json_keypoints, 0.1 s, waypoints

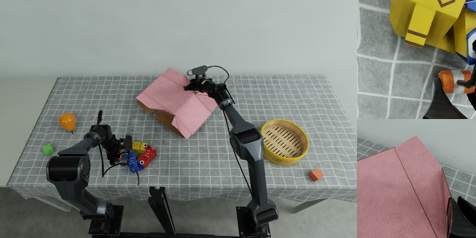R 609 -52 170, 77 40 -50, 44 -90 -5, 2. L 259 303 24, -2 2 -100, -98 -19 2, 31. Camera -154 -21 939, 57 3 -82, 2 -100 -2
{"right": {"points": [517.0, -100.0, 230.8, 604.0, -41.9, 170.9, 613.6, -61.8, 169.8]}, "left": {"points": [261.2, 300.9, 144.3, 233.6, 298.5, 24.7, 284.0, 308.1, 23.9]}}

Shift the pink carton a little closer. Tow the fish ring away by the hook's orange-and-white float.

{"right": {"points": [508.0, -82.4, 227.0, 589.3, -18.2, 165.5, 600.5, -34.7, 166.4]}, "left": {"points": [269.2, 343.1, 154.5, 256.3, 345.1, 34.8, 276.0, 348.4, 34.4]}}
